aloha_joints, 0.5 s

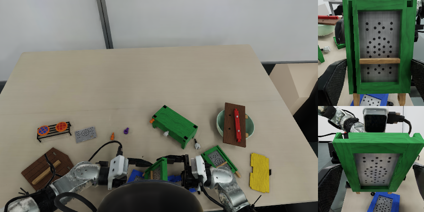R joints -18 -35 22 1 44 -9 68, 222 -19 122, 1 99 13, 100 -1 -1, 82. L joints -42 64 -63 -4 -58 -19 -46, 221 10 106, -2 -99 -13, -100 2 0, 72. Camera 19 2 671, 63 -3 -78, -2 -100 2
[-0.741, 1.119, -1.092, -0.077, -1.007, -0.337, -0.798, 0.88, -0.321, -0.618, 0.386, 0.011, 0.769, -0.164, 1.194, 1.00]

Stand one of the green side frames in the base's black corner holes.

[-0.741, 1.123, -1.092, -0.077, -1.007, -0.338, -0.798, 0.38, -0.318, -0.613, 0.387, 0.007, 0.763, -0.163, 1.190, 0.38]
